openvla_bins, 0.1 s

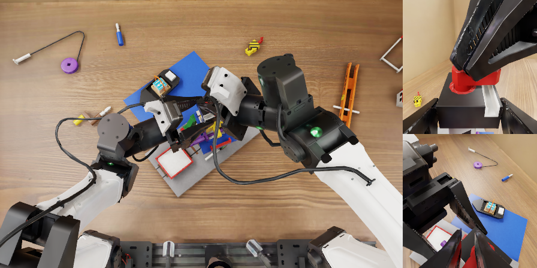R 10 -60 660, -76 -19 62, 40 -89 22, 13. L 2 -46 704, 92 -38 9, 39 87 -28, 52. Camera 890, -1 -31 -95

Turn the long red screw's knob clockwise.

129 128 128 128 128 128 32 128 128 128 128 128 128 130
